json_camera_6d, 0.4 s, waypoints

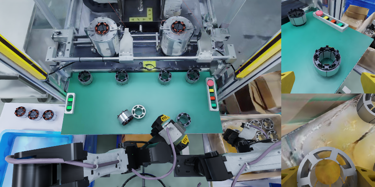R 480 213 848, 29 -16 94, 88 44 -19, 59. L 134 132 642, 70 -41 59, 65 70 -29, 83. Camera 944, -1 -34 -94
{"right": {"position": [0.480, 0.213, 0.848], "rotation": [0.386, -0.882, -0.272, 0.875, 0.443, -0.195], "gripper": 0.059}, "left": {"position": [0.134, 0.132, 0.642], "rotation": [0.293, -0.587, -0.755, 0.653, 0.700, -0.290], "gripper": 0.083}}

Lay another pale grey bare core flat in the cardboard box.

{"right": {"position": [0.474, 0.208, 0.854], "rotation": [0.375, -0.877, -0.301, 0.888, 0.433, -0.155], "gripper": 0.019}, "left": {"position": [0.134, 0.133, 0.650], "rotation": [0.313, -0.577, -0.754, 0.654, 0.707, -0.270], "gripper": 0.084}}
